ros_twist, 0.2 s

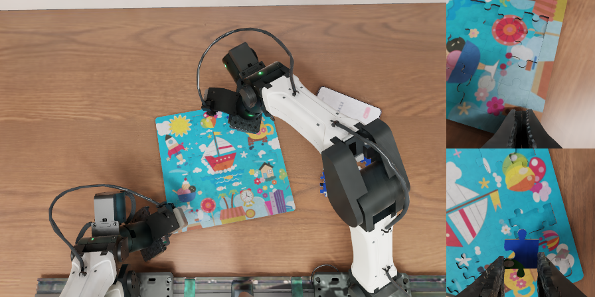R 388 4 71, 14 21 -97, 98 -19 10, 26. L 138 157 20, 28 -59 -75, -90 -43 0, 0. Camera 27 30 890, 33 1 -95, 0 -100 -2

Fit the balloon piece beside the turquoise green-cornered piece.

right_twist: {linear: {x: 0.043, y: 0.136, z: -0.023}, angular: {x: 0.01, y: 0.04, z: 0.42}}
right_gripper: {position: 0.022}
left_twist: {linear: {x: 0.000, y: 0.000, z: 0.000}, angular: {x: 0.01, y: -0.02, z: 0.02}}
left_gripper: {position: 0.000}
